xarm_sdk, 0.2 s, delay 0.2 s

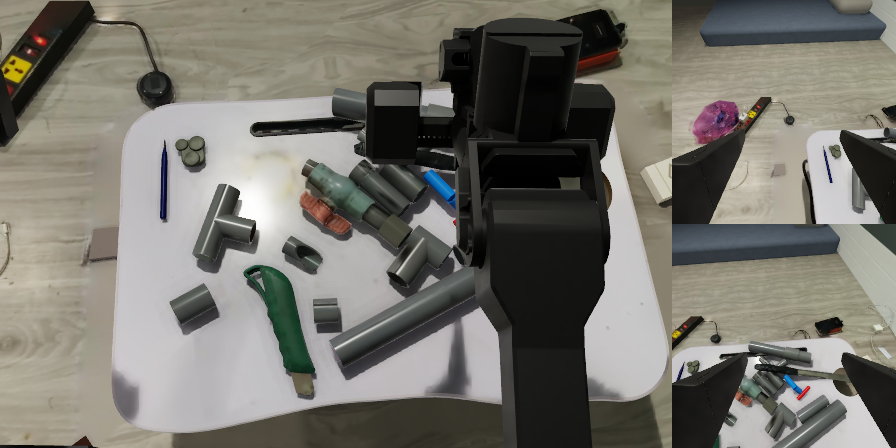R 349 -231 291, 77 -1 -64, -1 -100 1, 86. L 357 235 302, 79 1 -61, 2 -100 1, 86. Camera 28 -117 840, 34 0 -94, 1 -100 0
right.set_servo_cartesian([349.4, -231.0, 291.3, 179.4, -50.1, 0.1])
right.set_gripper_position(850)
left.set_servo_cartesian([357.2, 235.3, 301.8, 178.7, -52.6, 2.4])
left.set_gripper_position(850)

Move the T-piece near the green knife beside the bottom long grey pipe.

right.set_servo_cartesian([344.1, -190.0, 266.1, 180.5, -45.4, -1.9])
right.set_gripper_position(495)
